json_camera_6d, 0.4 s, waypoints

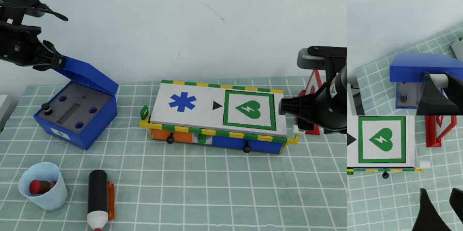R 239 16 494, 11 33 94, 98 10 -15, 33. L -240 -113 588, 33 7 94, 89 31 -33, 22. Camera 557, -4 -66 -75
{"right": {"position": [0.239, 0.016, 0.494], "rotation": [0.147, -0.939, 0.310, 0.983, 0.103, -0.153], "gripper": 0.033}, "left": {"position": [-0.240, -0.113, 0.588], "rotation": [0.319, -0.947, -0.043, 0.890, 0.315, -0.330], "gripper": 0.022}}

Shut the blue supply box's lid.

{"right": {"position": [0.239, 0.015, 0.494], "rotation": [0.147, -0.939, 0.310, 0.983, 0.104, -0.152], "gripper": 0.034}, "left": {"position": [-0.269, -0.019, 0.600], "rotation": [0.377, -0.917, 0.127, 0.887, 0.318, -0.336], "gripper": 0.000}}
